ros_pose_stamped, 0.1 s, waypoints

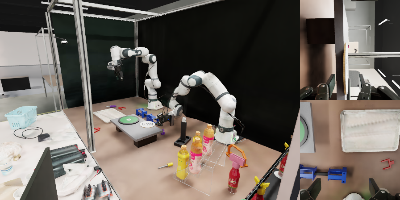R 502 -445 448, -15 -4 -99, 4 -100 3, 87. L 394 50 113, 100 6 2, -2 1 100, 47. Camera 1284 1222 755, -56 -78 -28, -82 58 0
right_pose: {position: {x: 0.5016, y: -0.4453, z: 0.4482}, orientation: {x: 0.997, y: 0.021, z: -0.077, w: 0.018}}
right_gripper: {position: 0.0874}
left_pose: {position: {x: 0.3943, y: 0.0505, z: 0.1129}, orientation: {x: 0.480, y: 0.512, z: 0.516, w: 0.492}}
left_gripper: {position: 0.0474}

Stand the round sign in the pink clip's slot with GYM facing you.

right_gripper: {position: 0.0873}
left_pose: {position: {x: 0.4098, y: 0.0488, z: 0.1070}, orientation: {x: 0.488, y: 0.513, z: 0.509, w: 0.489}}
left_gripper: {position: 0.0475}
